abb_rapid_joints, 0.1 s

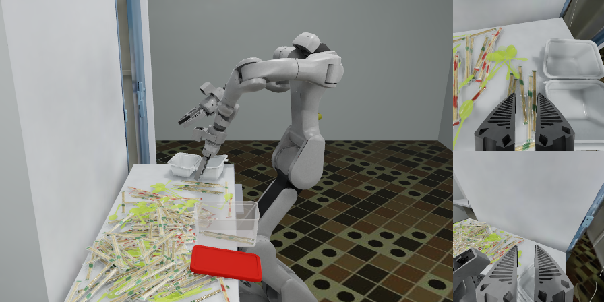R joints -133 -45 39 -159 78 -44 -33, 451 -267 262, 87 11 -47, 13 -99 0, 44. L joints -13 5 124 -105 -146 6 49, 419 -144 56, 31 -21 -92, -56 -83 0, 56. Camera 962 1683 860, -32 -88 -34, -94 35 0
T_ROB_R: MoveAbsJ [-133.2,-45.4,39.2,-158.8,78.0,-43.9,-32.9], vmax, fine, tool0;
T_ROB_R: g_MoveTo 44.3;
T_ROB_L: MoveAbsJ [-12.5,5.3,123.9,-105.5,-145.6,6.2,49.2], vmax, fine, tool0;
T_ROB_L: g_MoveTo 56.1;

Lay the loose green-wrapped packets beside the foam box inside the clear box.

T_ROB_R: g_MoveTo 45.1;
T_ROB_L: MoveAbsJ [-10.2,2.6,126.3,-102.1,-144.4,5.4,47.5], vmax, fine, tool0;
T_ROB_L: g_MoveTo 56.5;
